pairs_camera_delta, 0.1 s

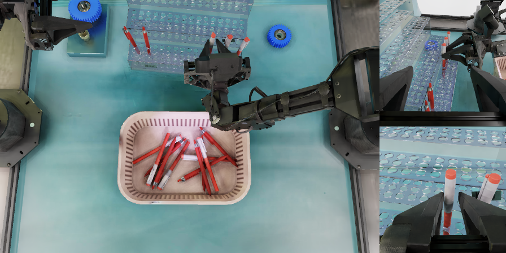R 56 -199 743, -7 -90 43, 100 -6 3, 16. L -198 -223 581, 98 -6 16, 9 97 -22, 62. Camera 793, 2 -21 -98

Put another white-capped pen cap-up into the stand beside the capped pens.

R: position x=-3 y=+27 z=-24 rotation rx=-5.1 ry=+1.8 rz=-1.9 grip=-1 | L: position x=+0 y=+0 z=+0 grip=+1
